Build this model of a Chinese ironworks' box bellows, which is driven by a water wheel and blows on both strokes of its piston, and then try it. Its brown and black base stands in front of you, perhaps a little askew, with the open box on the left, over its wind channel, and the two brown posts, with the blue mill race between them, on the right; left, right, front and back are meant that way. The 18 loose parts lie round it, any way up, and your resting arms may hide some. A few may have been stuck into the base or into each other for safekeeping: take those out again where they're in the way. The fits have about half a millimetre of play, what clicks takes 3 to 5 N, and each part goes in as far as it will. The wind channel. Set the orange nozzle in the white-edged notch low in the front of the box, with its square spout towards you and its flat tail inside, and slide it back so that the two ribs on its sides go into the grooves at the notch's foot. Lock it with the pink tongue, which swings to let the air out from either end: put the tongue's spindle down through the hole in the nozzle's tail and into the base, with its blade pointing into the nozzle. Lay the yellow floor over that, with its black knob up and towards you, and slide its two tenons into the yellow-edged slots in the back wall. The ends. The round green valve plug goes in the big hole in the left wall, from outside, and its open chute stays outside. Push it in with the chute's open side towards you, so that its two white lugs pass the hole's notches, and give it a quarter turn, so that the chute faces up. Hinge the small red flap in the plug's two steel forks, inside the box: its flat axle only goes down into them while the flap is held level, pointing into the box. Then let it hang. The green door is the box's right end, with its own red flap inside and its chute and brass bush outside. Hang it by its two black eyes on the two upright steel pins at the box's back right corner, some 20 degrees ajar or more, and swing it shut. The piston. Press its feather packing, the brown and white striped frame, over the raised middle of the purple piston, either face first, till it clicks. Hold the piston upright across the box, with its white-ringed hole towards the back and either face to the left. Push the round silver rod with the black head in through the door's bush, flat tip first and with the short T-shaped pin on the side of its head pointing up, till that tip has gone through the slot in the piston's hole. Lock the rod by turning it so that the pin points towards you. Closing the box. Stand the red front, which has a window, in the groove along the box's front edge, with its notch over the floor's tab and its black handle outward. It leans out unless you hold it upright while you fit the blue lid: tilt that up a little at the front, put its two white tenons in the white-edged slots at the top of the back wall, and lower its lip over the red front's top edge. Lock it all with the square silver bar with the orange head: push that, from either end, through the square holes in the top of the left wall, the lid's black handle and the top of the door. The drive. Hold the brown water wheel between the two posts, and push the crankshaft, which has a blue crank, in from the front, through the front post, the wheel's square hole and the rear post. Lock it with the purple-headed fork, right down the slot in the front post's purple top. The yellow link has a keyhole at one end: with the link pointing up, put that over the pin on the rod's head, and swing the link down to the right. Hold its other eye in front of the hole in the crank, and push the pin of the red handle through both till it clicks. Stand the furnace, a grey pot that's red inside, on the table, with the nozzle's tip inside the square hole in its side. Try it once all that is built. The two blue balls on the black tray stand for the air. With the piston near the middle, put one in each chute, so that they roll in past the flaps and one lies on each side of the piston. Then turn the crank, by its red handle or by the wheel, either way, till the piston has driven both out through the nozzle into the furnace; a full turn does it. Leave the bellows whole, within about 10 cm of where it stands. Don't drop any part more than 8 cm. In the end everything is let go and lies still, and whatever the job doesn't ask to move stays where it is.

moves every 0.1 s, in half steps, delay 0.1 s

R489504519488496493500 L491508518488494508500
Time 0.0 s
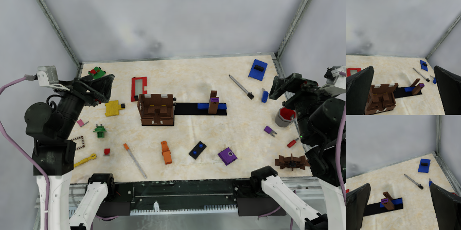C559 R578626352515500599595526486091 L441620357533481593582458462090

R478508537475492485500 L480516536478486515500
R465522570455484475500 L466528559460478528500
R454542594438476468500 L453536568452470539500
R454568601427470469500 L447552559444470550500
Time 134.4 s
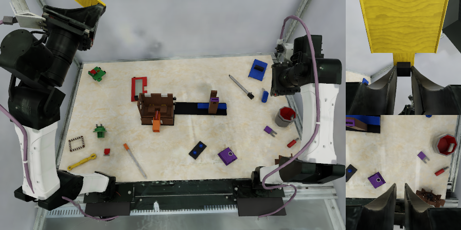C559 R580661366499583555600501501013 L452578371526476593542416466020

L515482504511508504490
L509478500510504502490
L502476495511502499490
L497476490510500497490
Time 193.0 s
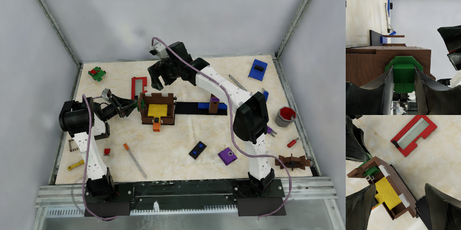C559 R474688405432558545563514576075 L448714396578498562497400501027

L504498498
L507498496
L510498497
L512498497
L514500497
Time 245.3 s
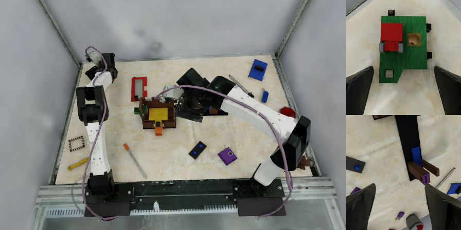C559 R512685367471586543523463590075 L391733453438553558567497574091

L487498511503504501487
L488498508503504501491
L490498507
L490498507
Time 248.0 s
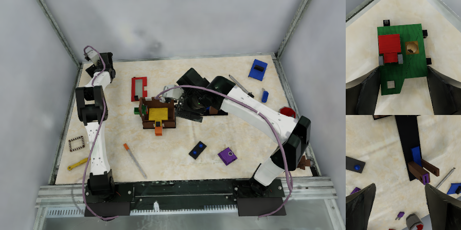C559 R512685367471586543523463590075 L389733455439551560568496573065

L500504496497500499495
L500504496498500501460
L500504496
L500504496
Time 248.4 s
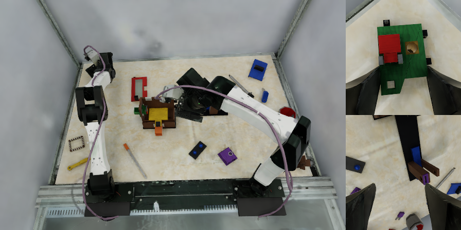C559 R512685367471586543523463590075 L389733455439552560568496573065

L500504496
L500504496
L500504496
L500502496
L500502496
L500504496
L500504496
L500504496
L500502496
L500502496
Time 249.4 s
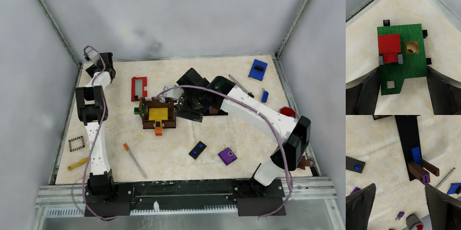C559 R512685367471586543523463590075 L389733455439551560568496573065

L500502496
L500504496
L500502496
L500502496
L500502496
L500482496
L500462496
L503438496
L502416499499500498490
L520394508505504493490
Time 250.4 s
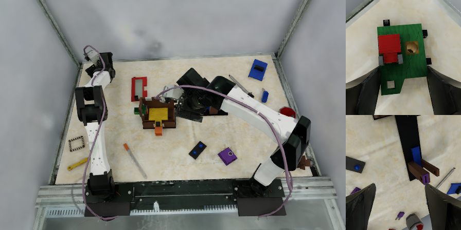C559 R512685367471586543523463590075 L389732453439554557568500573065

L537374517514506487490
L572356525524512472490
L601338533535516463490
L635322534544520449490
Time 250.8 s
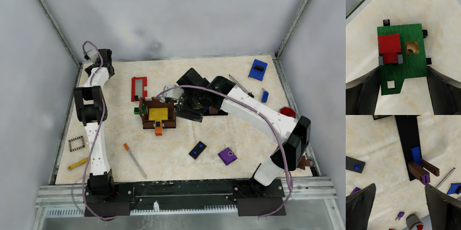C559 R512685367471586543523463590075 L393729449445564553570501572065

L663312534547522441490
L679316524545522433490
L681330511541522429490
L678342495533520426490
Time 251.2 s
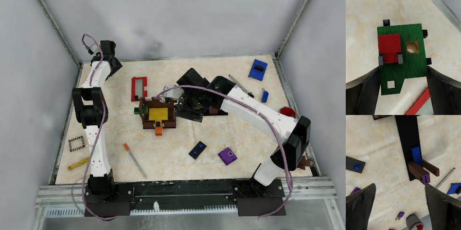C559 R512685367471586543523463590075 L418713447471572563572473564065

L672348483528520426490
L671352467522518427490
L670356457518518427490
L669356444513516427490
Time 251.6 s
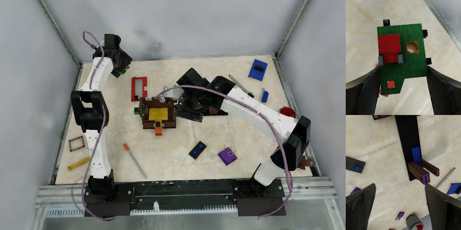C559 R512685367471586543523463590075 L436703441494576565566454560065

L665358437510516426490
L657358425504516427490
L653356421502516426490
L647354413498516428490
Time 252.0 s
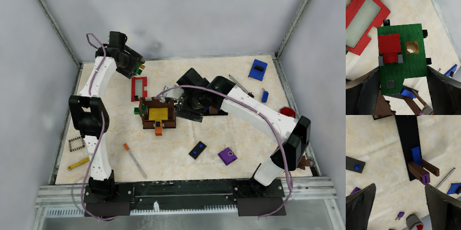C559 R512685367471586543523463590075 L456692429519578560553441561065

L644356403496516428490
R504476509504496513495 L638356395491516431490
R509452518511492526495 L634356388489518432490
R518410531522484545500 L625354383485518434490
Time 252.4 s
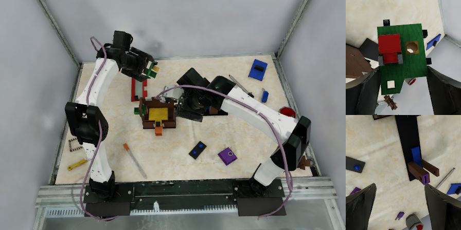C559 R512683368468584543524463590071 L473680413541576550539435565065

R523378538533478558500 L620358377482518435490
R518364533544472559500 L615360375483516442490
R508362530551466555500 L615360375484514445490
R480396532548466543500 L599376398492512457490
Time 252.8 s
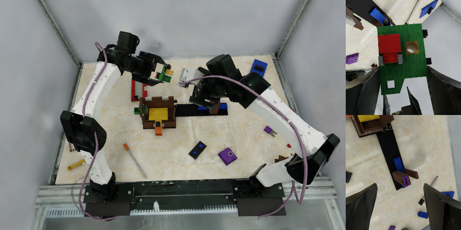C559 R520663373444562555531453583070 L487669395558572538529438572065

R461424539544468534500 L585390423499508467490
R439472548530474521500 L559410456505506473490
R432506551517482512500 L542422477507502479490
R444512541510488506500 L529424490512502479490
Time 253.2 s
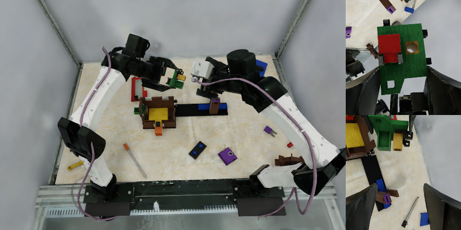C559 R516654378431543558529443577070 L496664386564570532527441576065

R461518530504494503500 L523424498514502480490
R477514516 L521422498517504480490
R481510507 L521424498520504481490
R483512506 L521422498520504481490
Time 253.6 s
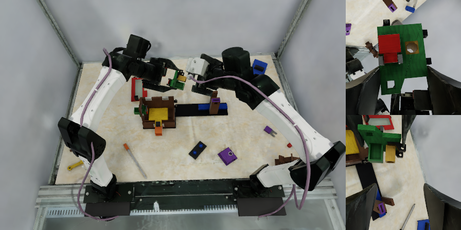C559 R514654382430542558529442576070 L496664385563571531526443578065

R483514506 L522422500520504481490
R485514505 L521424501520506481490
R488516503 L516438501519506484490
R494510501 L512460501512504488490
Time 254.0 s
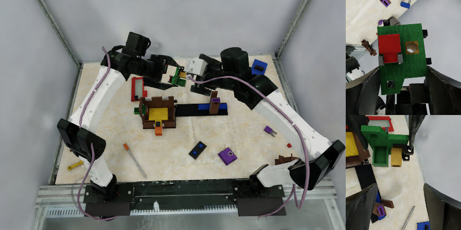C559 R512655382430542557528442576070 L498657385567566535524437574065

R497504499 L509482500505502493490
L507498501
L504506503
L501508502
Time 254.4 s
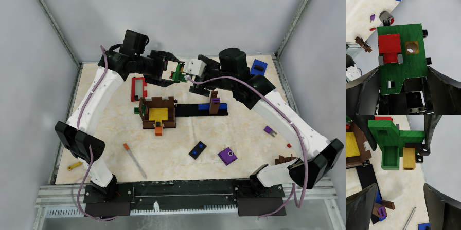C559 R511656382429542557528442577070 L499653385570562536522434572065

L499510503
L499510503
L499510503
L499510503
L499510503
L499510503
L499510503
R488502503501500502500 L499510503
R477504507 L499510503
R478504509 L499508503
R478508515501504502500 L499508503
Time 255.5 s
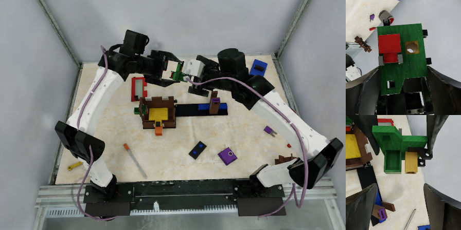C559 R508656382428541555526442577070 L499653385570562536522434571065

R486506520504506503500 L499508503
R486504520504508503500 L499508503
R491504518502508504500 L499508503
R492504520501508502500 L501508502
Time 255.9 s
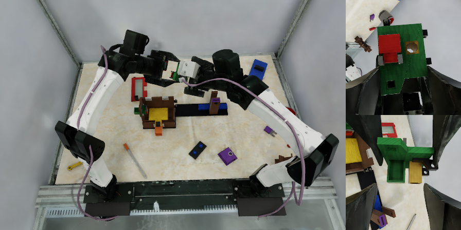C559 R505657383427540555525441577070 L499653385570562536522434571065

R494504521499508503500 L501508502
R496504520499508503500 L500508500
R497504517499508503500 L498506501
R497500517501508502500
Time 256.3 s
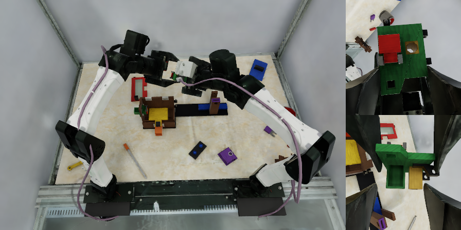C559 R504659384427540555526442577070 L499654385570562536522434572065

R498498514501508502495
R498500514500508500495
R500500513498508501500
R502496513499508503500
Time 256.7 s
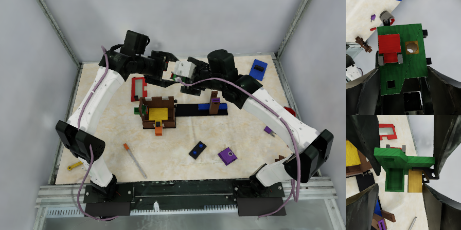C559 R503660385427541555525442577066 L499654385570562536522434572065

R503492512501508502500
R503490512502508504500
R503490512502508504500
R503490512502508504500
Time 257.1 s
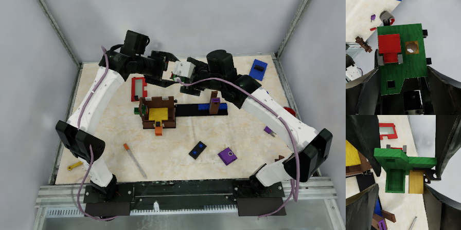C559 R503660385427541555526442577066 L499654385570562536522434572065

R504492509501506502500
R504494507
R502494504
R501494502
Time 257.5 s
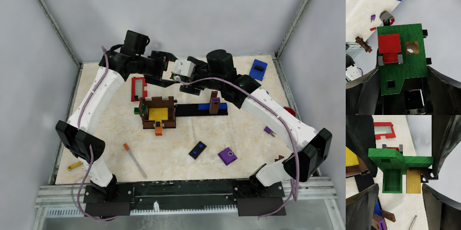C559 R503660386429541557528442576066 L499654385570562536522434572065

R501492502
R500492500
R500494500
hold
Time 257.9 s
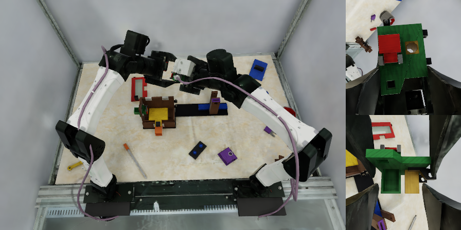C559 R503659386429540558529441576066 L499654385570562536522434572065

hold
hold
R502504499500500500495
R503508501500500500495
R503508501
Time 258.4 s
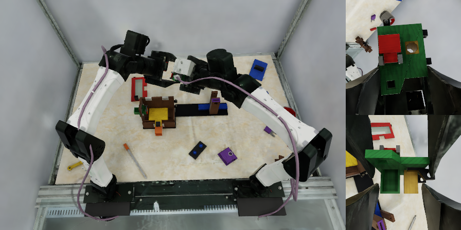C559 R503659386428540558529441576062 L499654385570562535522434572065

R503508501
R502510499499500498493
R504512498497500499493
R504512498
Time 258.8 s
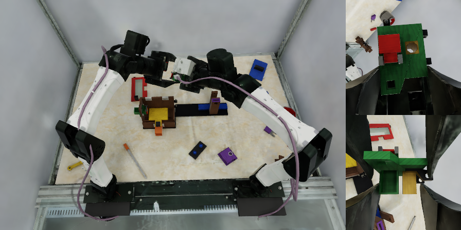C559 R503658387428539558529441575055 L499654385570562535522434572065

R504512498
R501512497
R501512497
R501508497499500498493
